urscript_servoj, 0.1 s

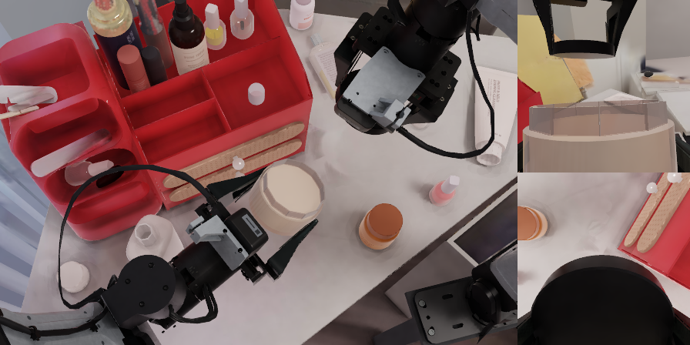R joints 19 89 94 -92 -17 -114, 237 -177 223, -4 28 -96, 73 67 17, 79. L joints -69 92 18 78 -5 5, 155 -53 177, 43 -90 7, -89 -44 -9, 79. Camera -39 24 829, 34 -8 -94, -23 -97 0
servoj([0.3311, 1.5540, 1.6365, -1.5983, -0.2882, -1.9940]) # right
rq_move(50) # right
servoj([-1.1963, 1.5970, 0.3116, 1.3598, -0.0794, 0.0908]) # left
rq_move(51) # left

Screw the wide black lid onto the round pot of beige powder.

servoj([0.4648, 1.5078, 1.6895, -1.6235, -0.3611, -1.9425]) # right
rq_move(157) # right
rq_move(156) # left
